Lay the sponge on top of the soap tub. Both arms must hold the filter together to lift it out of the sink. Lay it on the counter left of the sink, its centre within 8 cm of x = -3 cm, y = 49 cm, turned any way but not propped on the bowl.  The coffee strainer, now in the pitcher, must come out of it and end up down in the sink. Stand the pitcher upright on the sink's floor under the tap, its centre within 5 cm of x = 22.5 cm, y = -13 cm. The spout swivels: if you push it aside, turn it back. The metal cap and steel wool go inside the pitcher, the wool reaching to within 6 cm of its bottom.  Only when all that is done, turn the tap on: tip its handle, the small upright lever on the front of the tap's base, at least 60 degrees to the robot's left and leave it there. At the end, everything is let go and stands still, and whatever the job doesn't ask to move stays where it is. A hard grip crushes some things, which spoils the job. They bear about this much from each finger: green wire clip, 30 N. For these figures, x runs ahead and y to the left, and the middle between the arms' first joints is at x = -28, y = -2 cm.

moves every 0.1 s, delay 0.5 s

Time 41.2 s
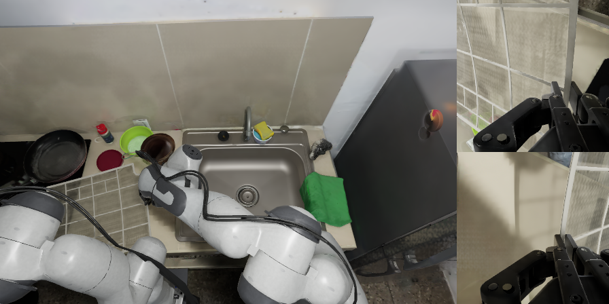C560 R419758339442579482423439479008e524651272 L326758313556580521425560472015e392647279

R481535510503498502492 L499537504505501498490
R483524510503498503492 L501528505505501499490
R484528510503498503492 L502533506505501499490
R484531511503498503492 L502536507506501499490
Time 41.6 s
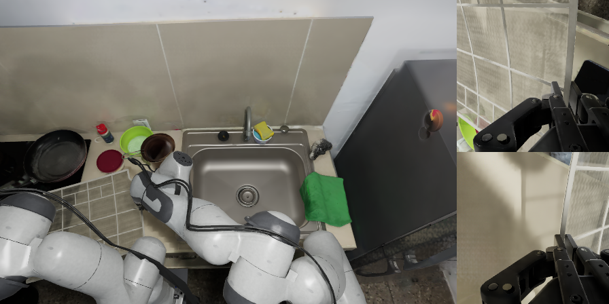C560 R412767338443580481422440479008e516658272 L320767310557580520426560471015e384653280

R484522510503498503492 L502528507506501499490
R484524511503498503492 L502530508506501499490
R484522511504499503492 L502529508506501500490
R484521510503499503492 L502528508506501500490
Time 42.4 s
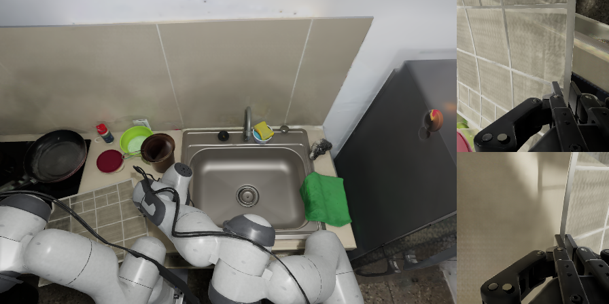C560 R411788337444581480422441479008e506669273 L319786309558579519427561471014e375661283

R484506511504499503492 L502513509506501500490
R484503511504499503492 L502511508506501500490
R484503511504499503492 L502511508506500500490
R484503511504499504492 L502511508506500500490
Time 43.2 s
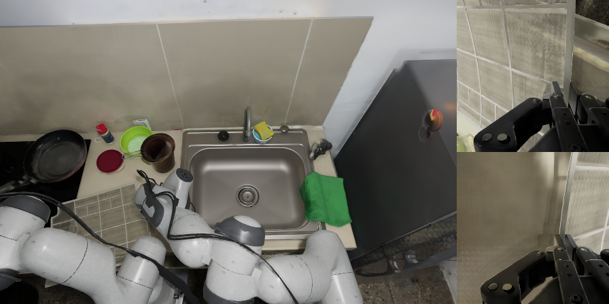C560 R411798337445581480422442479008e502676274 L319796309558579519426561471014e371666284

R484493511504499503492 L502503507505500500490
R484493510504499503492 L503502507505500500490
R485493510504499503492 L503502507505500500490
R486493508503499503492 L504502505505501499490
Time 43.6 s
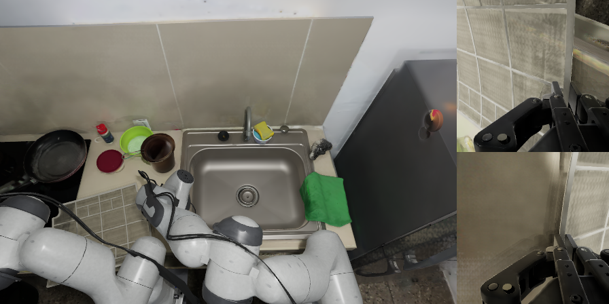C560 R411801337445581480422441479008e502677275 L319798309558579519426561471014e371667285

R487494506502499503492 L505502504504501499490
R487494506502499503492 L505502503504501499490
R487493506502499503492 L505502503504501499490
R487493505502499503492 L505502503504501499490
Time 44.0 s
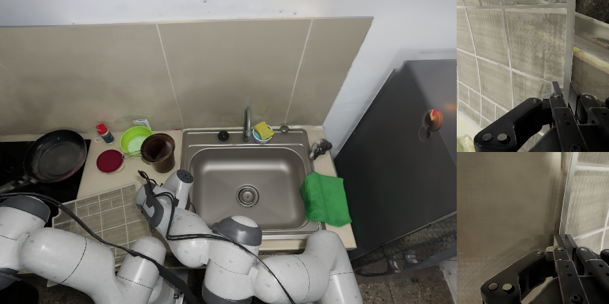C560 R410801338445581481422441478008e501678275 L318799310558579520426561472014e370667285

R488493505502500503492 L505502503504501499490
R488493505502500503492 L506502503504501499490
R488493505502500503492 L506502503504501499490
R488493505502500503492 L506502503504501499490
R488493505502500503492 L506502503504501499490
R488493505502500503492 L506502503504501499490
R488493505502500503492 L506502503504501499490
R488493505502500503518 L506502503503501499514
R488493505502500503518 L506502503503501499513
R488493505502500503518 L506502503503501499513
R492496506502499502509 L504502502503500499505
R496498507 L503501501
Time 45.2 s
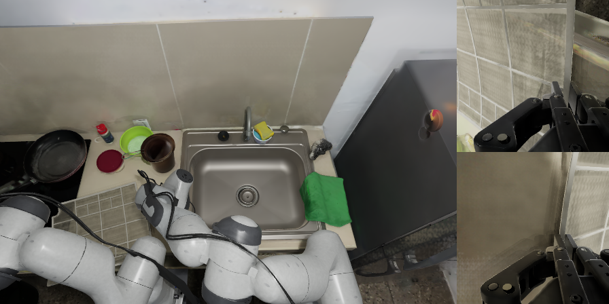C560 R410801339444581481422441478008e501678275 L318799311558579521426561472014e370668285

R497499506 L503501502
R498500503 L503501502
L503501502
L503501502
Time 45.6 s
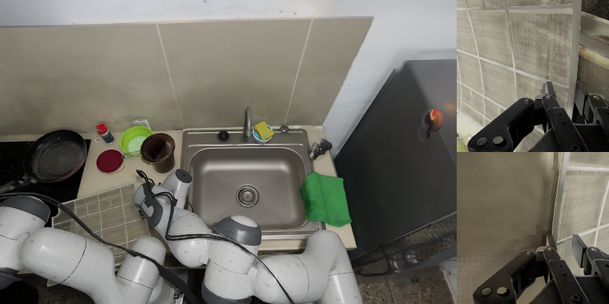C560 R408799338443580481423440478026e501678275 L319799311558579521426562474027e370668285

L503501502
L503501502
R507489501 L496492499
R514479503 L490483496
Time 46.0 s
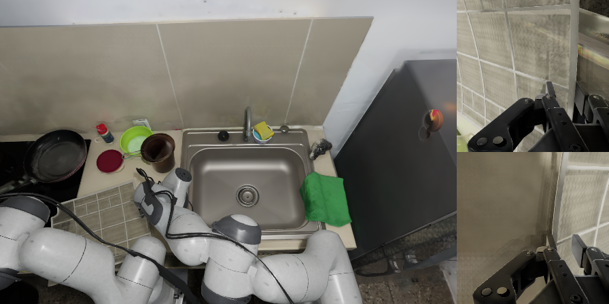C560 R407799340442580482424439477025e501679276 L319799311558578522426562474027e370668285

R524458504 L485463501500500499520
R534439502 L481444505500500500520
R544427497 L484431515499499501517
R543444493498500497500 L485443512498498503509
R548445489496501496500 L491441519497498503500
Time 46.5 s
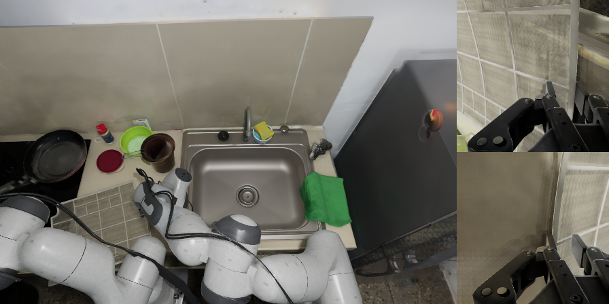C560 R407799341442580482424440476025e501678276 L319799311558578523426562474027e370667285

R561455492497503493540 L499443526496497503500
R574458498498504490540 L505439534495495503500
R565473498498504491540 L503453525495495503500
R565486499498504491531 L507460523495493504500
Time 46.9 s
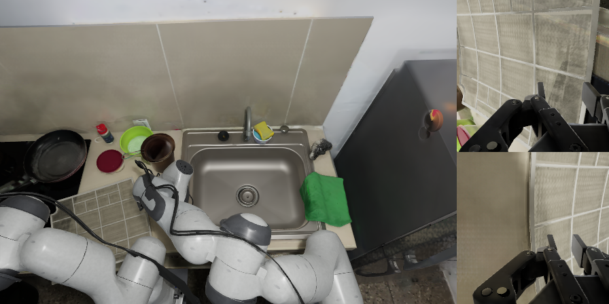C560 R409783344440579485426438473025e506670274 L318787314561576524428565478047e372665284

R565498500499505491521 L511467520494491504500
R569505505500506489512 L515469522493488504500
R558508501500505490500 L510475517494490504500
R558508501500505490500 L512479519493488506500
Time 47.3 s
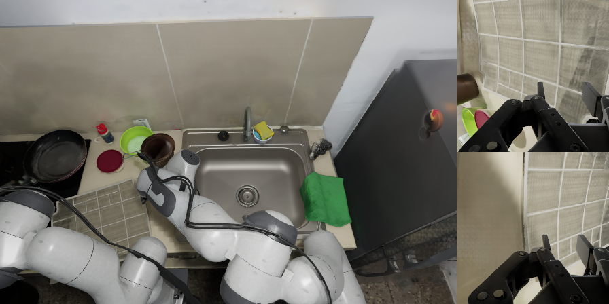C560 R418767345442580486424441474042e516658272 L319773323560576523427565477047e378659285

R560508503500505489500 L515483521492485507500
R566509505500505488500 L519484524491483508500
R557509502499504490500 L515486518493486507500
R557509501499504491500 L516487518492485508500
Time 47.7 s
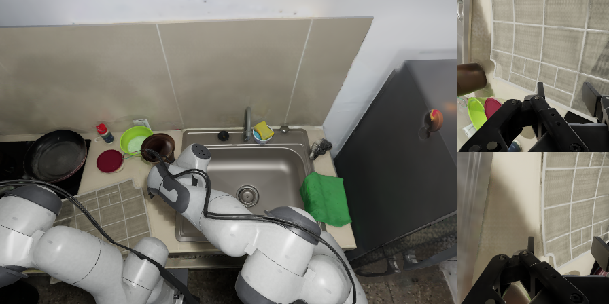C560 R431763349446584490420445475068e525650272 L324764331559577524429564471047e384654286

R559509502499505491500 L515489517492484508500
R564510503500505489500 L517490520491482508500
R555511499499504491500 L513491515493485507500
R555512498499504491500 L514490516493485508500
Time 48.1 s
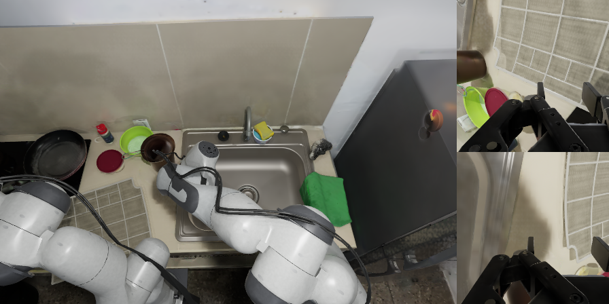C560 R442762353452588495415453477068e530647272 L331761339555580525431560461047e391649286

R557513499499505491500 L514490517493483508500
R562514501500505490500 L516490521493482508500
R553515497498504491500e529489509 L512489516494485507500
R553517496498504491500e524491505 L513489517494485508500
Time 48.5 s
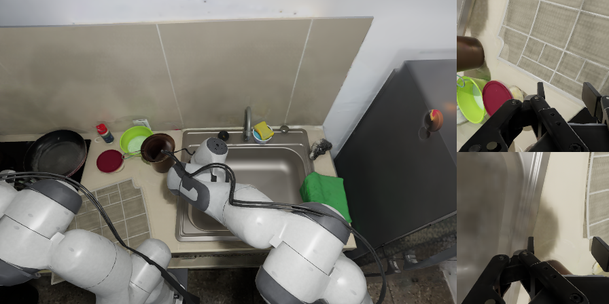C560 R454761358458591500411459479068e536644273 L338760346550583525434555449047e399645286

R555518497498505491500 L513489519494484508500
R561518500499505490500 L515489522493482509500
R553519497499504490500 L510489518494485508500
R555519499500504489500 L511489518494485508500
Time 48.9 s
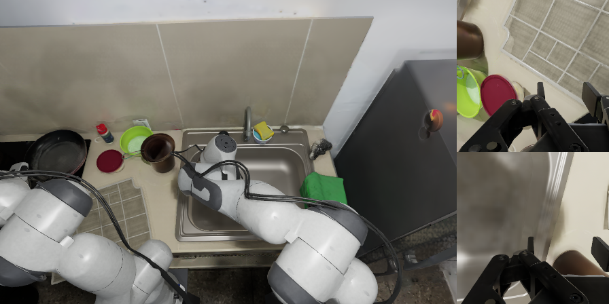C560 R466760362464593505408466481068e542641273 L345760352544586525439549438047e406642285

R559518500501504487500 L511489518494484508500
R566518502501504486500 L513489521493483509500
R558518498500503487500 L508489516494486508500
R560517498500503487500 L509488517494486509500
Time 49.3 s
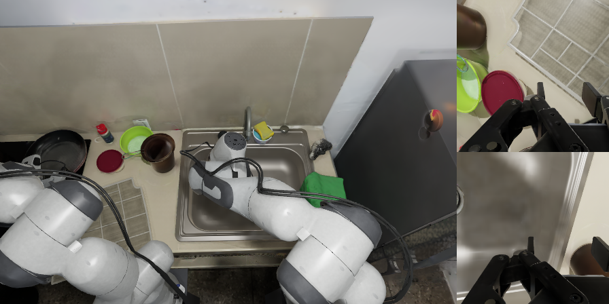C560 R476759366468594508406470484068e546639272 L352760358538589524446543428047e411639284

R562517498500503486500 L509488518493485509500
R568517499500504486500 L511488521492484510500
R559517496499503487500 L507488517494487509500
R561517496498503487500 L508488520495487509500
